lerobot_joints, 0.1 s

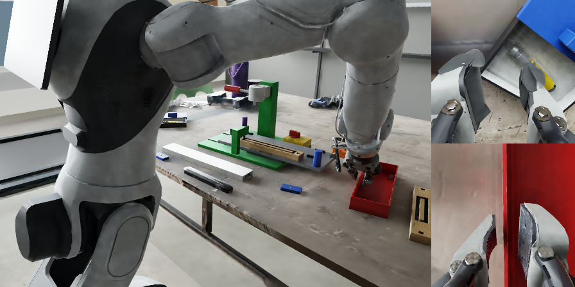R joints 43 -28 -77 -96 17 3 11, 475 -405 35, 56 15 -82, 26 -97 0, 18. L joints -45 -36 74 -96 -138 39 29, 393 467 70, 7 23 -97, 100 1 7, 26. Camera -370 -711 445, 64 68 -36, 73 -68 0
{"right_j1.pos": 43.2, "right_j2.pos": -27.9, "right_j3.pos": -76.8, "right_j4.pos": -96.1, "right_j5.pos": 16.7, "right_j6.pos": 2.6, "right_j7.pos": 10.6, "right_grip.pos": 15, "left_j1.pos": -45.4, "left_j2.pos": -35.9, "left_j3.pos": 74.5, "left_j4.pos": -96.5, "left_j5.pos": -137.8, "left_j6.pos": 39.5, "left_j7.pos": 28.5, "left_grip.pos": 22}

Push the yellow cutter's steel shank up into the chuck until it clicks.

{"right_j1.pos": 43.2, "right_j2.pos": -27.9, "right_j3.pos": -76.8, "right_j4.pos": -96.1, "right_j5.pos": 16.7, "right_j6.pos": 2.6, "right_j7.pos": 10.6, "right_grip.pos": 15, "left_j1.pos": -45.3, "left_j2.pos": -35.9, "left_j3.pos": 75.5, "left_j4.pos": -93.5, "left_j5.pos": -152.0, "left_j6.pos": 36.5, "left_j7.pos": 32.2, "left_grip.pos": 21}
